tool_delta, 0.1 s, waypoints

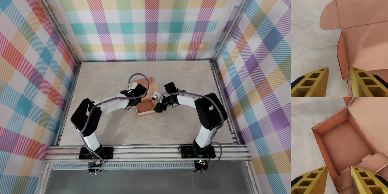R 50 911 453, -70 72 3, 24 19 95, 37. L -102 866 511, -14 77 62, 99 10 10, 34. Camera 963, -1 86 50, 100 1 0

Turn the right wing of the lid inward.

R529515480495518512500 L516500488482510509507
